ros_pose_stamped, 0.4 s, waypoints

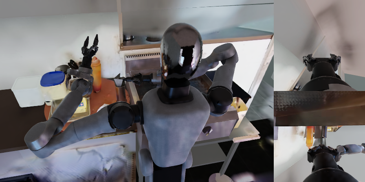R 473 147 138, 26 96 -10, -96 26 -4, 3. L 471 307 453, 57 -31 76, -78 -50 38, 101. Camera -604 275 881, 78 -15 -61, -19 -98 0
right_pose: {position: {x: 0.4733, y: 0.1472, z: 0.1376}, orientation: {x: -0.462, y: 0.580, z: 0.395, w: 0.543}}
right_gripper: {position: 0.0025}
left_pose: {position: {x: 0.4711, y: 0.3074, z: 0.4534}, orientation: {x: 0.346, y: 0.020, z: 0.793, w: 0.500}}
left_gripper: {position: 0.1013}

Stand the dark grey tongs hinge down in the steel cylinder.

right_pose: {position: {x: 0.4730, y: 0.1469, z: 0.1235}, orientation: {x: -0.462, y: 0.580, z: 0.394, w: 0.543}}
right_gripper: {position: 0.0000}
left_pose: {position: {x: 0.4711, y: 0.3073, z: 0.4533}, orientation: {x: 0.347, y: 0.019, z: 0.793, w: 0.500}}
left_gripper: {position: 0.1018}
